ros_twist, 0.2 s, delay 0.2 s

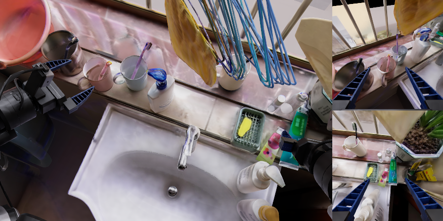R 443 -219 200, 59 8 -81, 16 -99 1, 102. L 393 400 146, 85 -37 -37, -42 -90 -7, 102. Camera 165 34 859, 31 13 -94, 39 -92 0

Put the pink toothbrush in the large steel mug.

right_twist: {linear: {x: 0.000, y: 0.000, z: 0.000}, angular: {x: 0.00, y: 0.00, z: 0.00}}
right_gripper: {position: 0.102}
left_twist: {linear: {x: 0.001, y: 0.002, z: -0.003}, angular: {x: 0.00, y: 0.00, z: 0.00}}
left_gripper: {position: 0.102}
